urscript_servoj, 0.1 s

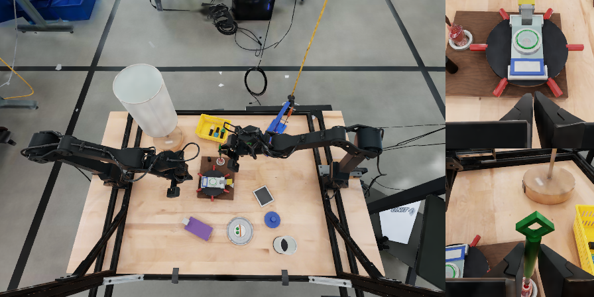R joints -11 100 57 11 -1 1, 98 20 149, 16 83 -53, 98 -19 0, 10. L joints 0 70 32 -12 1 1, -8 146 102, -2 -65 -76, -100 2 1, 0. Camera -253 6 932, 41 1 -91, 1 -100 -1
servoj([-0.1900, 1.7480, 0.9972, 0.1958, -0.0126, 0.0124]) # right
rq_move(224) # right
servoj([0.0082, 1.2239, 0.5578, -0.2024, 0.0115, 0.0147]) # left
rq_move(255) # left

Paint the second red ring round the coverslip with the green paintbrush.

servoj([-0.1900, 1.7558, 0.9808, 0.2179, -0.0157, 0.0148]) # right
rq_move(255) # right
